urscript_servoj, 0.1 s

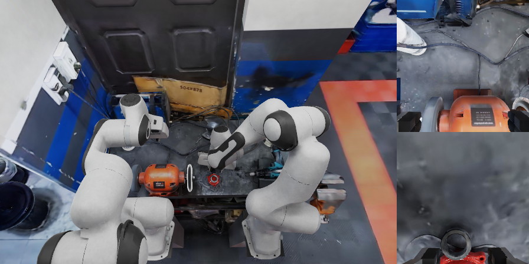R joints -18 28 42 -152 -14 153 93, 277 -51 34, -37 6 -93, -19 -98 1, 42. L joints 1 -39 0 -160 1 120 46, 322 267 319, -1 2 -100, 0 -100 -2, 78. Camera -143 24 1181, 50 1 -87, -1 -100 -2
servoj([-0.3208, 0.4816, 0.7333, -2.6495, -0.2442, 2.6705, 1.6255]) # right
rq_move(117) # right
servoj([0.0190, -0.6868, -0.0060, -2.7846, 0.0154, 2.0872, 0.7964]) # left
rq_move(0) # left

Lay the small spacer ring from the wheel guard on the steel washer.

servoj([-0.3150, 0.5476, 0.7226, -2.5910, -0.2688, 2.6189, 1.5816]) # right
rq_move(112) # right
